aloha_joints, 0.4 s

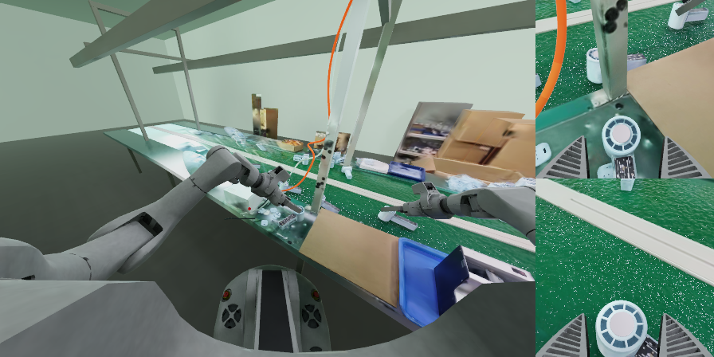R joints -87 -57 20 -86 38 -55 25, 327 -595 52, 70 0 -71, 0 -100 -1, 73. L joints 45 28 40 -114 -27 74 -31, 289 -95 115, 30 -64 -70, -90 -43 0, 75. Base. Camera -238 24 557, 87 0 -50, 0 -100 1
[0.794, 0.485, 0.690, -1.992, -0.477, 1.287, -0.539, 0.62, -1.516, -0.989, 0.345, -1.507, 0.658, -0.964, 0.428, 0.61, 0.000, 0.000, 0.000]

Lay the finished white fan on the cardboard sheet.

[0.794, 0.485, 0.690, -1.992, -0.477, 1.287, -0.539, 0.62, -1.561, -0.991, 0.407, -1.552, 0.660, -0.984, 0.428, 0.62, 0.000, 0.000, 0.000]
